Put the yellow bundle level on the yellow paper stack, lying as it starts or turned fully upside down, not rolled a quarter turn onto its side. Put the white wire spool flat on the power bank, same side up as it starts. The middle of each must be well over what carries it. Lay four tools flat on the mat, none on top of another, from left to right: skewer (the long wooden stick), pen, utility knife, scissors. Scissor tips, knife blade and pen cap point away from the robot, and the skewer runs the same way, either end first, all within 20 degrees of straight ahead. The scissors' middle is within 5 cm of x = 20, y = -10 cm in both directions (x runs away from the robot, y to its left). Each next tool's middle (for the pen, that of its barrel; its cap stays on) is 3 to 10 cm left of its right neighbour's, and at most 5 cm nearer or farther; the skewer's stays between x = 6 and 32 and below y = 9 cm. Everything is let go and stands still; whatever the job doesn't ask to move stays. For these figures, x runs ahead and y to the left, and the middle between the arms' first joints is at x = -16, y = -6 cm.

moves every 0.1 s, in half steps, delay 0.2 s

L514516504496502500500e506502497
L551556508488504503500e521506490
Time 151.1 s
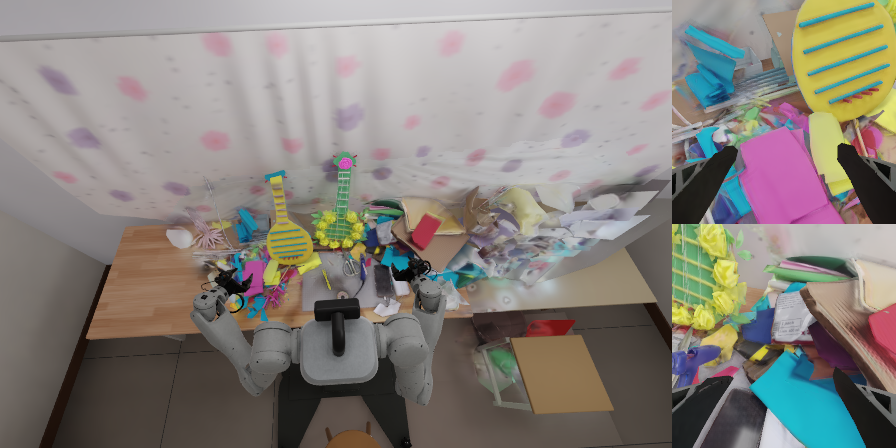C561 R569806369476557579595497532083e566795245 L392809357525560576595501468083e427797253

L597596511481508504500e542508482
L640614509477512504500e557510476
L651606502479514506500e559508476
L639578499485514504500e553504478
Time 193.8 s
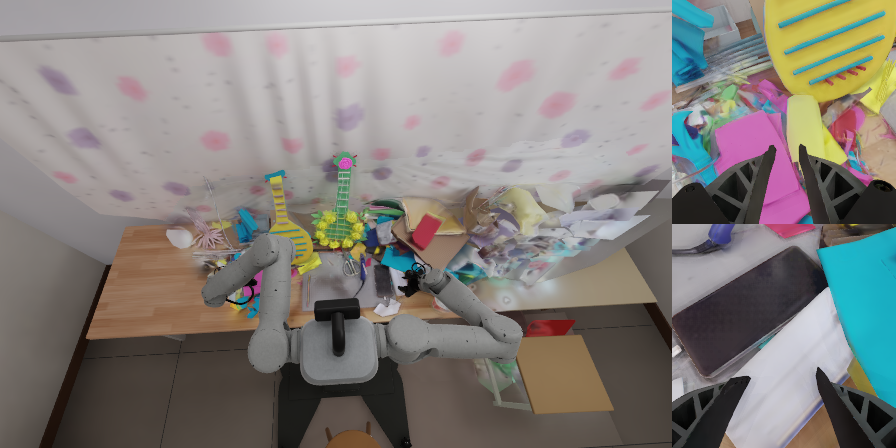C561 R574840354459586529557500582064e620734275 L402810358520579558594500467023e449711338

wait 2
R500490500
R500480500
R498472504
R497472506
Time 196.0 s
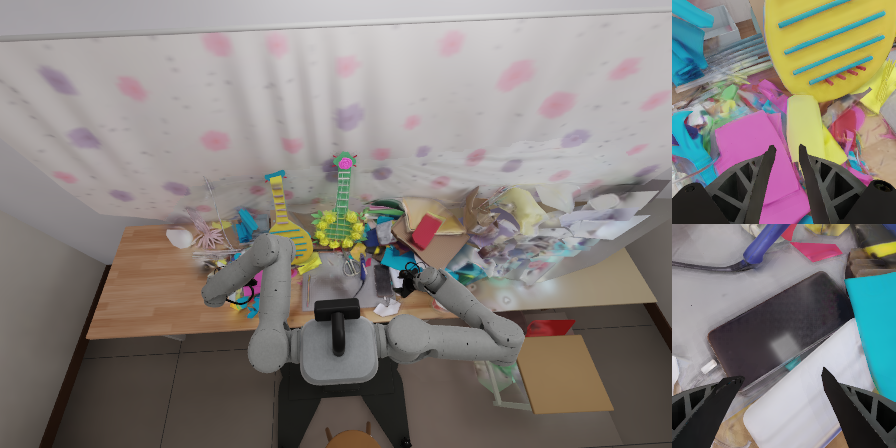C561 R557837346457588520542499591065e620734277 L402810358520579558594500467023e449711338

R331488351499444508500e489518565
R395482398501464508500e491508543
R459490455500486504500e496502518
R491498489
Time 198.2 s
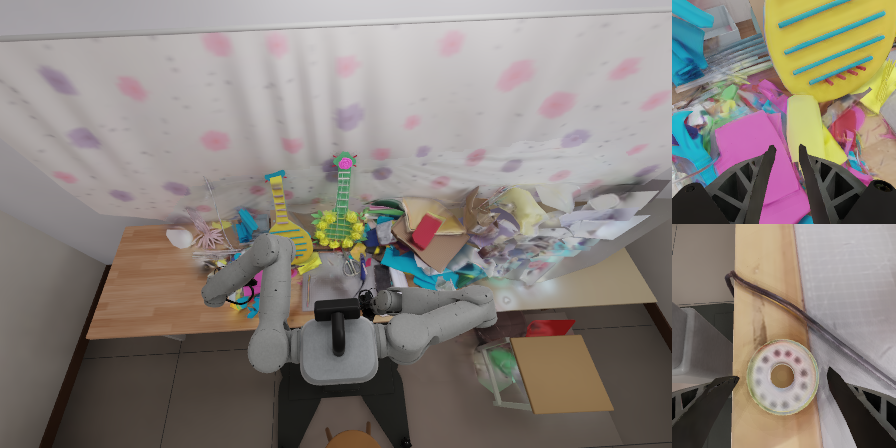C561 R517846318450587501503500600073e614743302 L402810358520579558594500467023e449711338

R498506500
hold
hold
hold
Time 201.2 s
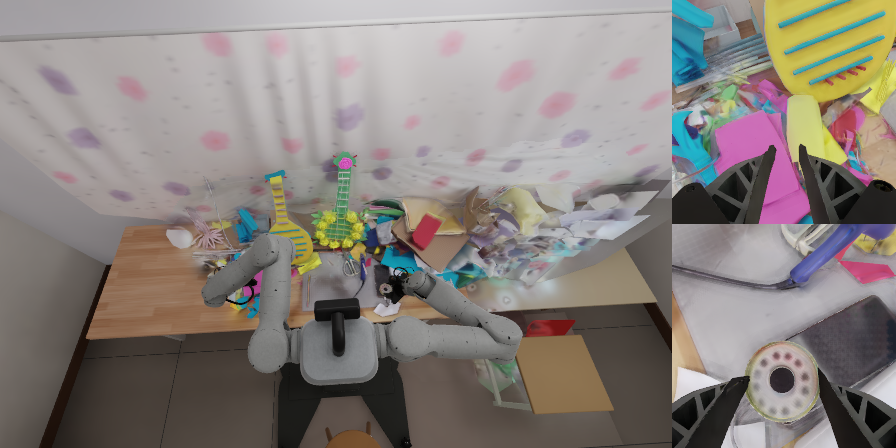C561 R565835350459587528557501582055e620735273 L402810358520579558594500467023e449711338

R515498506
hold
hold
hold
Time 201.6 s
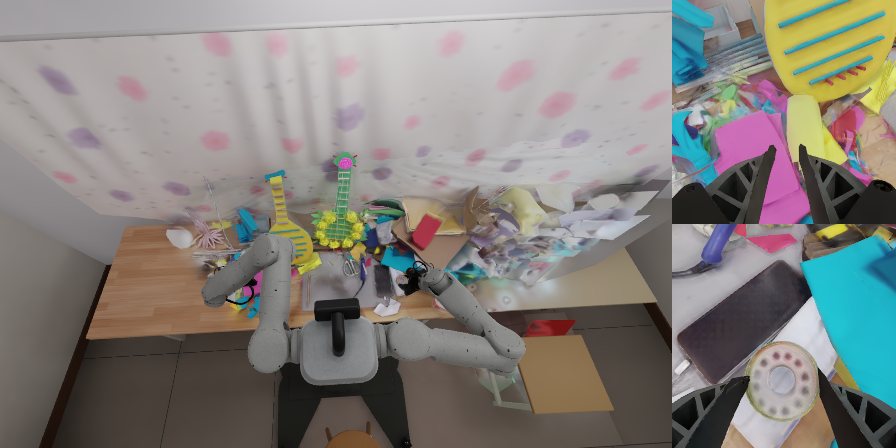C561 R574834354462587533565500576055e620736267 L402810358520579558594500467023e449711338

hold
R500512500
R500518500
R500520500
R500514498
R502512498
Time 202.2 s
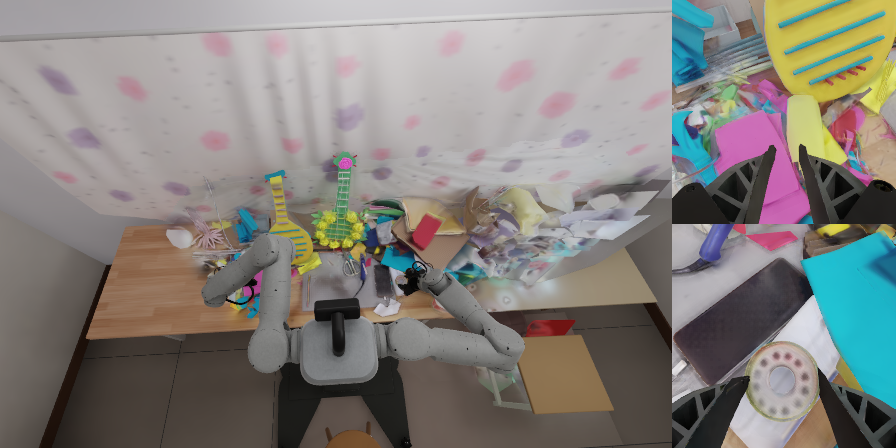C561 R574836354462587533565500576055e620736268 L402810358520579558594500467023e449711338

R502512498
R502514498
R502514498
R502512498
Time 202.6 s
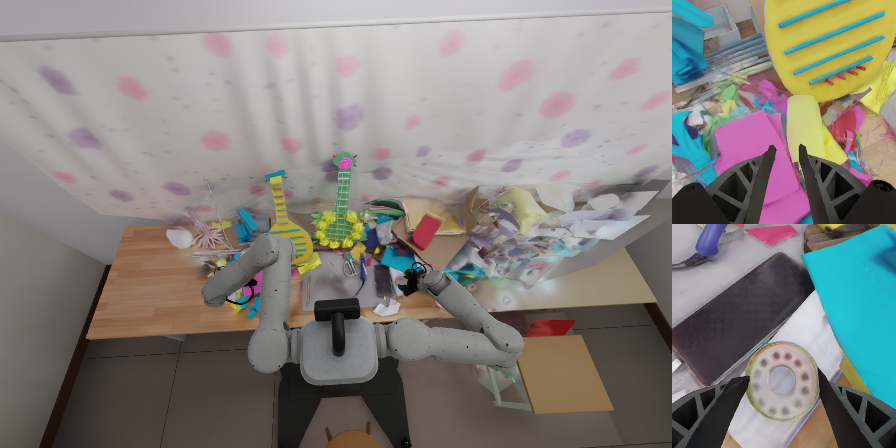C561 R574838354462587533565500576055e620736270 L402810358520579558594500467023e449711338

R500512498
R500508498
R502504498
R502502498
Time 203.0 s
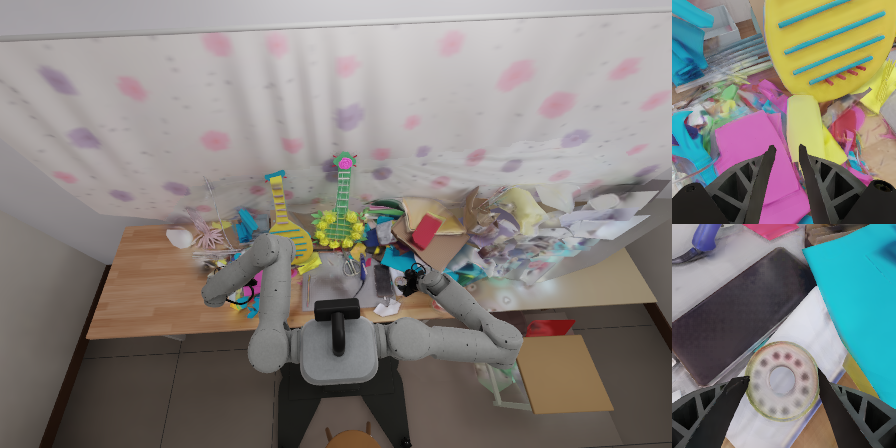C561 R573840354462587533565500576055e620736271 L402810358520579558594500467023e449711338

R502504498
R502504498
R502502498
R502502498
R502502498
R502502498
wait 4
R502502498500500500514
R502502498500500500512
R500502498500500500510
R496496504
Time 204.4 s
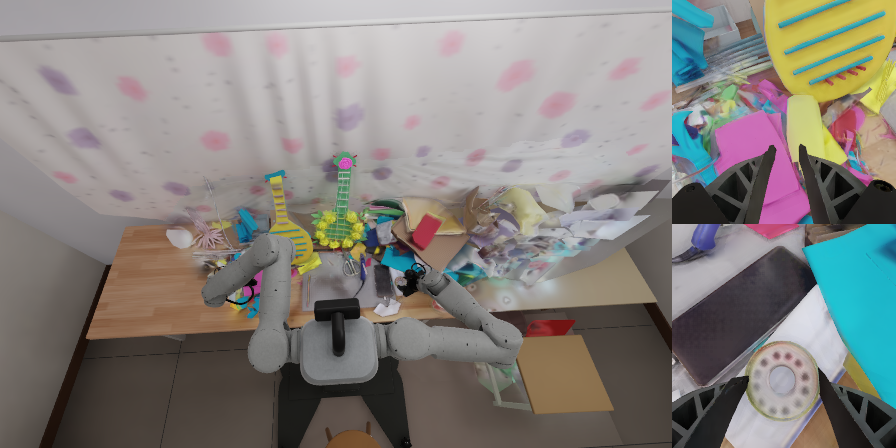C561 R574841354463587532566500576065e620736272 L402810358520579558594500467023e449711338

R496496504
R496496502
R498486502
R500478504
R500472504
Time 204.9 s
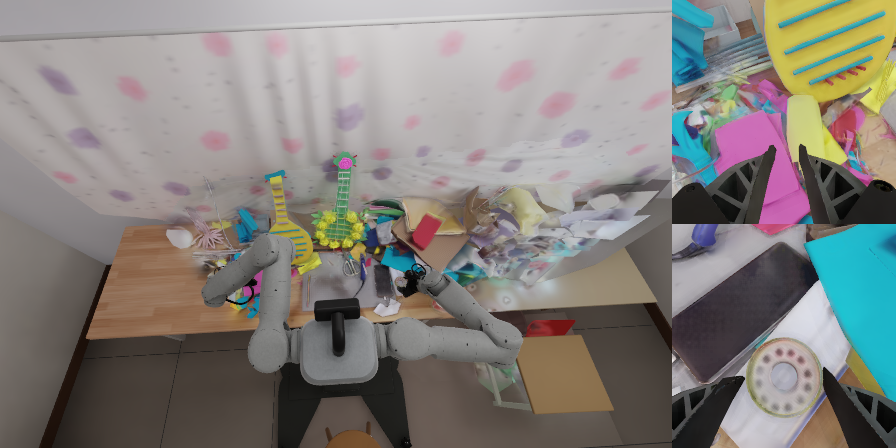C561 R574840353462587532565500576065e620736271 L402810358520579558594500467023e449711338

R498472504
R498472504
R500472504
R500482504
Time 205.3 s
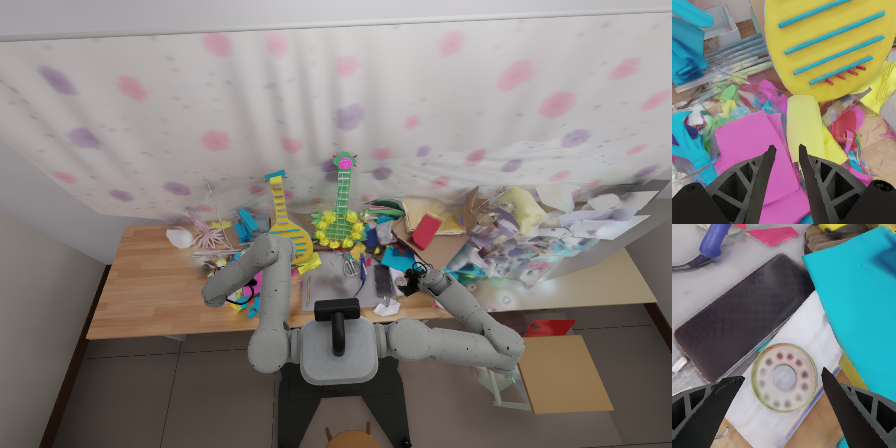C561 R574835353462587532565500576065e620736268 L402810358520579558594500467023e449711338

R500492504
hold
hold
R489496507500494498500e501500510
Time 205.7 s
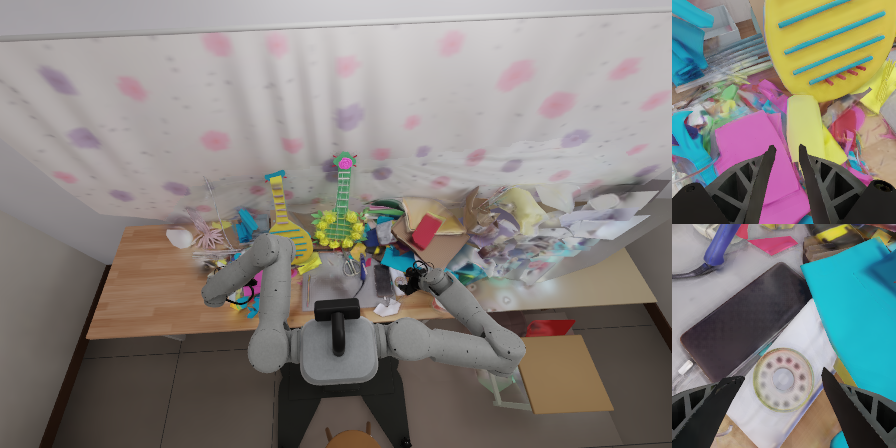C561 R574833354462587532565500576065e620736268 L402810358520579558594500467023e449711338

R464486518501476494500e504498539
R432472529503454488500e504494571
R417460537504440480500e499486597
R415452539505436474500e492478612
R422452534505438470500e482472611
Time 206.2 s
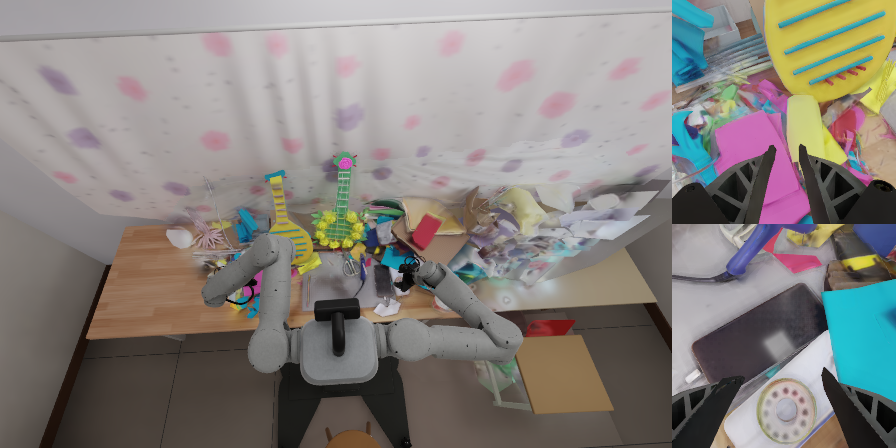C561 R563828359463590523541494591065e619734279 L402810358520579558594500467023e449711338

R440450534507444469500e475464600
R457456527509456473500e475466578
R474472517506474483500e483478546
R489488507503490494500e492492519
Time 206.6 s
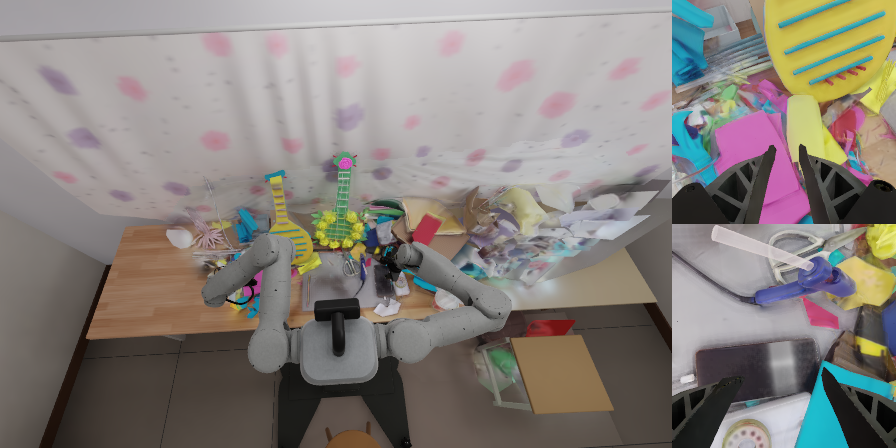C561 R550819365476596514500486599065e616730297 L402810358520579558594500467023e449711338

R496498504
hold
hold
hold
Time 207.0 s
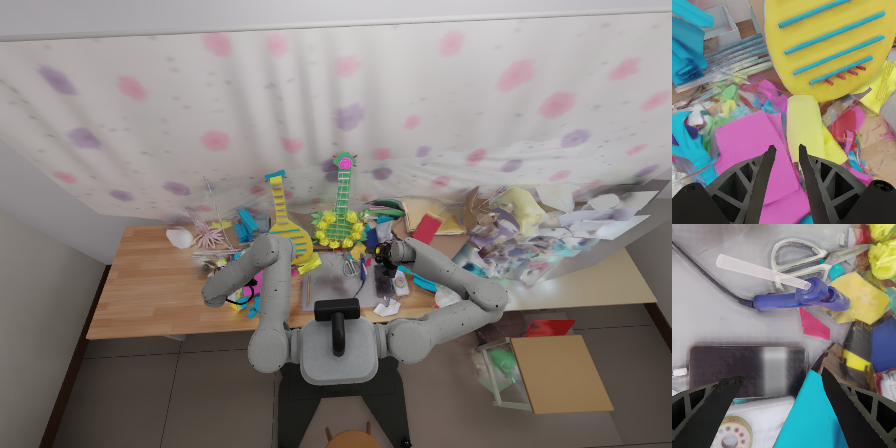C561 R549818366477596514496485599065e615727302 L402810358520579558594500467023e449711338

R500504504498502498500e495498510
R496514520498506498500e487492531
R490526539496512496500e472488555
R490540555497518492500e455486578
R486548569497520488500e440486592
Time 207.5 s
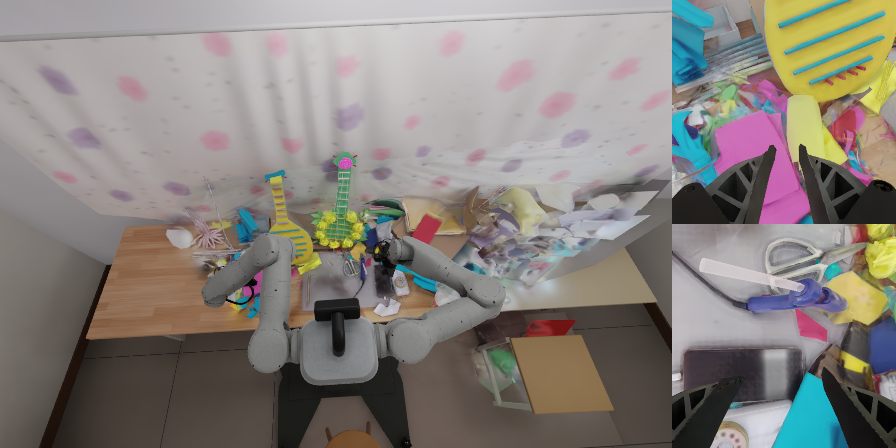C561 R547820370479597514500486599065e611726308 L402810358520579558594500467023e449711338

R486554575500522482500e425490596
R483552579502522478500e413494595
R482550574504520478500e406498584
R482542572508518479500e406502572
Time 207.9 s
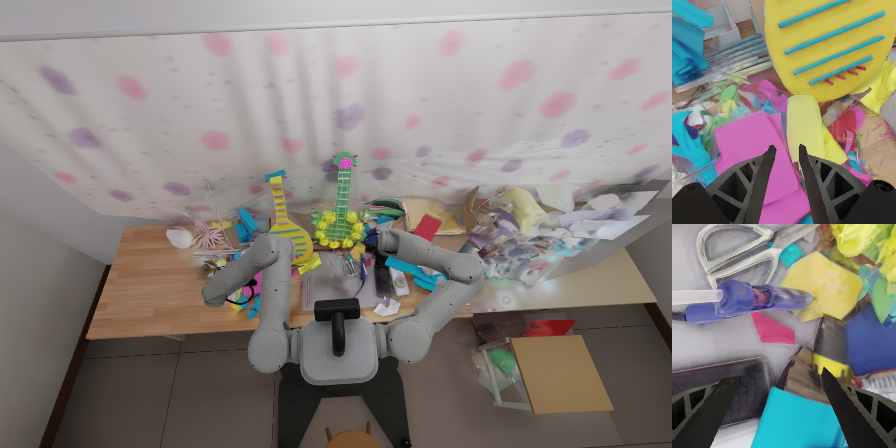C561 R543830385492598516515485598065e597724325 L402810358520579558594500467023e449711338

R482532558508514479500e415506555
R483522544508510485500e433508539
R487514527505506490500e459506522
R499506510e483504508
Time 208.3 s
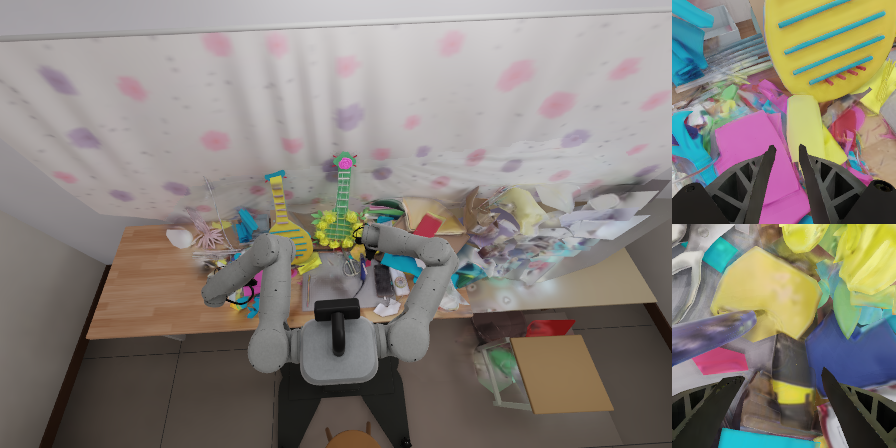C561 R538836397507597522523477595065e582724337 L402810358520579558594500467023e449711338

hold
hold
hold
hold
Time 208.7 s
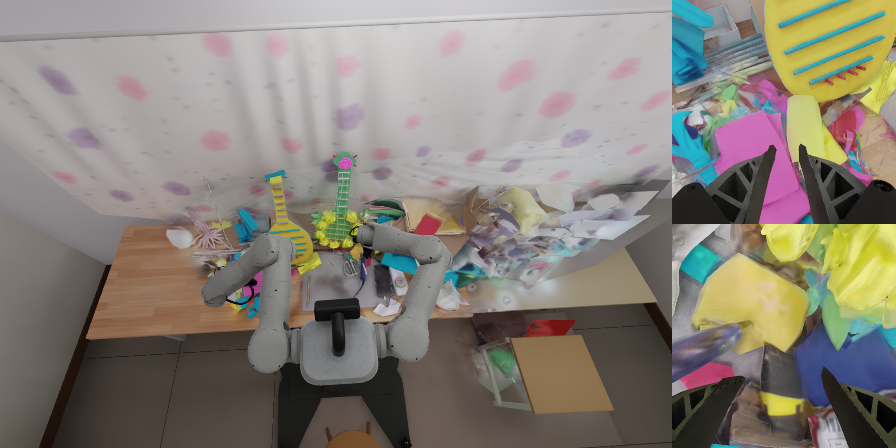C561 R538836398509597523523476594065e578725340 L402810358520579558594500467023e449711338

R502512502500500500488
R504522504500500500488
R504524504500500500493
R504520504
R504516504e481496508
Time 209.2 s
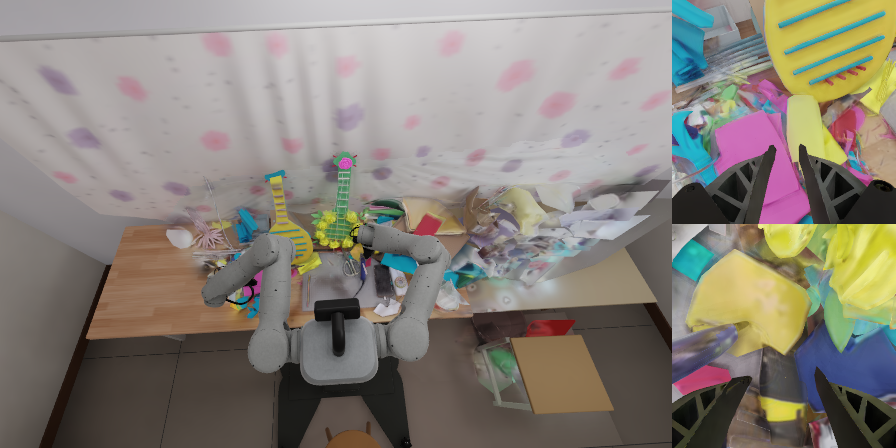C561 R539840399509597523523476594054e577726340 L402810358520579558594500467023e449711338

R502510502e481488506
R505504507
R503506506
R502508504
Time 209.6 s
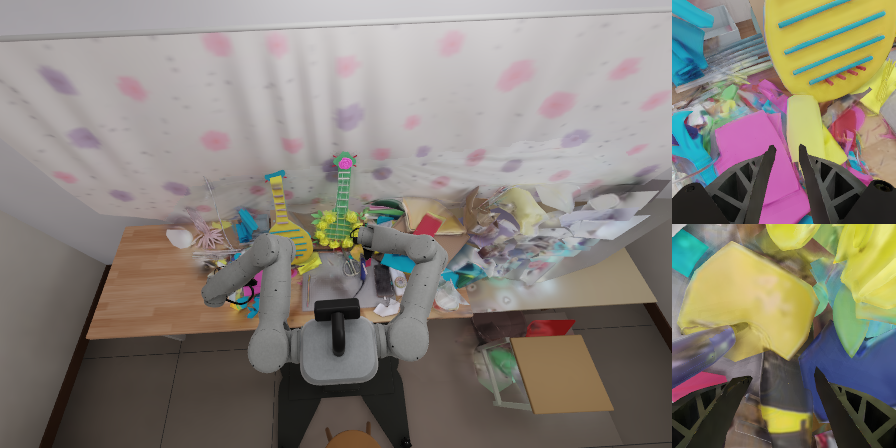C561 R539842400509597523523476594054e575726341 L402810358520579558594500467023e449711338

R502512502
R502512502
R500508500e487494505
Re488490503
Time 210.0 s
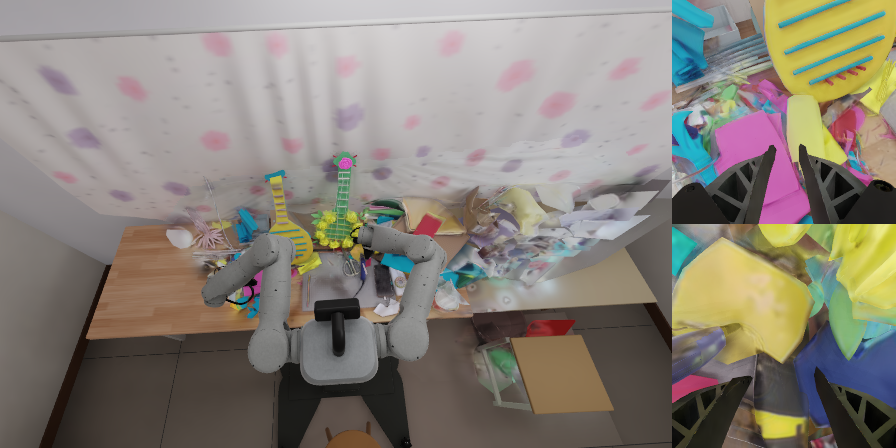C561 R539844400509597523524476594054e574727341 L402810358520579558594500467023e449711338

hold
hold
hold
hold
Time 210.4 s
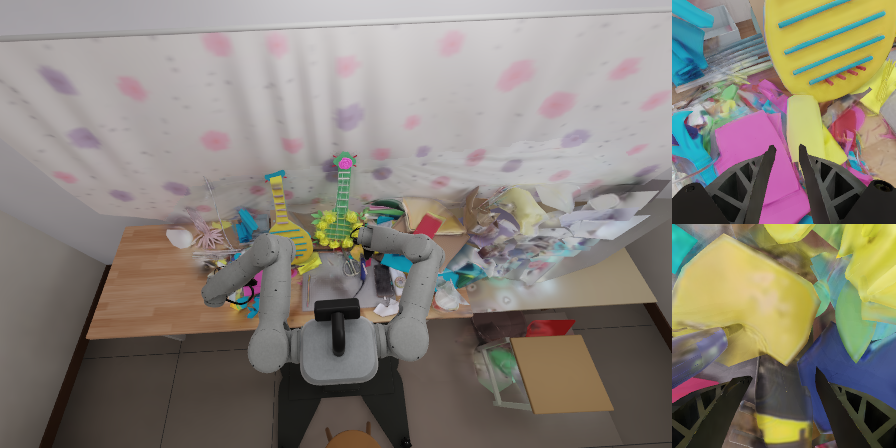C561 R539844400509597523523476594054e572726342 L402810358520579558594500467023e449711338

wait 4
R500500500500500500460
R500500500500500500460
R500500498500500500460
R500500498500500500460
R500500498500500500460
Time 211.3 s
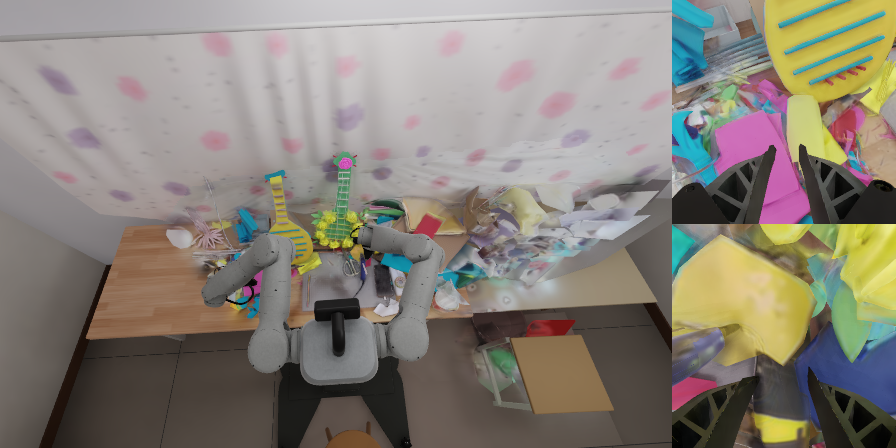C561 R539844401509597523523475594043e572726342 L402810358520579558594500467023e449711338

R510500497
R519498494
R523498490498502500490
R523498490498504500490
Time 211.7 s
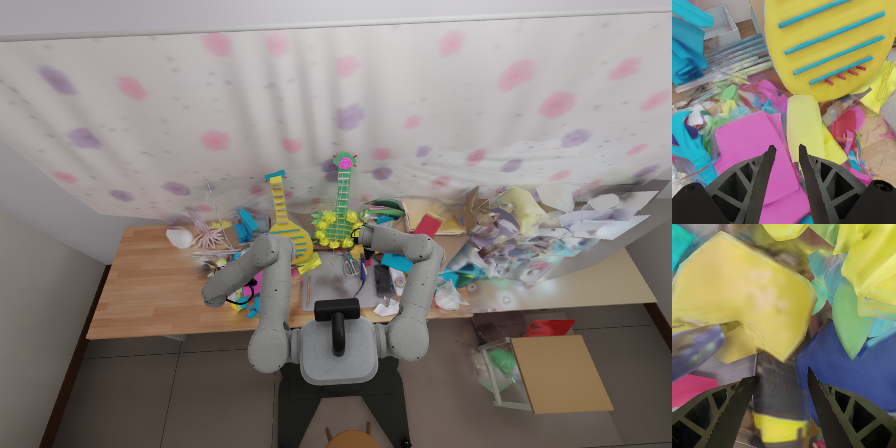C561 R541844400509597523523475594043e574726341 L402810358520579558594500467023e449711338

R525498493500504500490
R525498493500506500490
R521498490500508500490
R517498490500510500490e504490496
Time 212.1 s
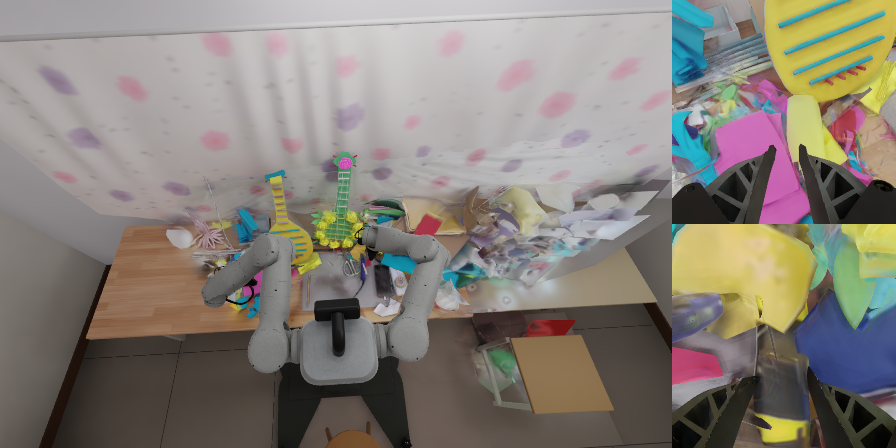C561 R545844399510597522526476593043e576725340 L402810358520579558594500467023e449711338

R513498487500514500490e502490498
R513498487500516498490
R514498485500518498490
R514498483500518500490
